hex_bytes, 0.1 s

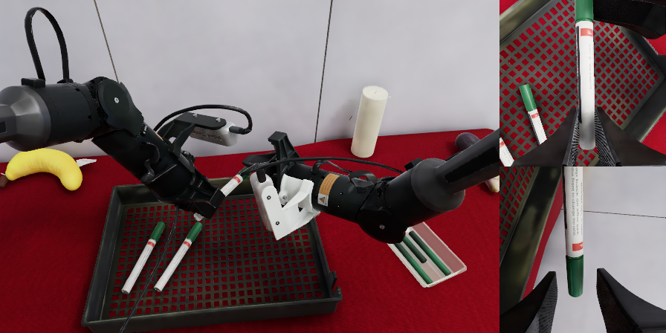R -3 431 445, -73 28 62, -25 -96 13, 33. L -79 435 375, 42 90 13, 75 -26 -61, 13. Camera 570, -2 69 73, 100 3 0

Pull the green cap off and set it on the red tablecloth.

80380581E800800800AD3800800800800800800FFF
